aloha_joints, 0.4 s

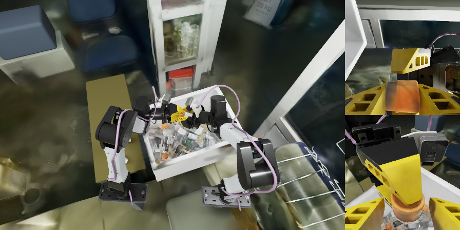R joints 12 85 41 8 -52 -28, 323 -24 484, 33 87 -36, 93 -36 -2, 50. L joints -13 111 40 68 73 -90, 328 -14 485, 7 -100 -1, 3 0 100, 31. Camera -157 3 1281, 51 2 -86, 4 -100 0
[-0.229, 1.932, 0.707, 1.192, 1.270, -1.571, 0.33, 0.212, 1.481, 0.714, 0.146, -0.904, -0.492, 0.53]

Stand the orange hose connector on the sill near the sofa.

[-0.229, 1.932, 0.707, 1.191, 1.270, -1.571, 0.26, 0.212, 1.482, 0.716, 0.146, -0.901, -0.490, 0.23]
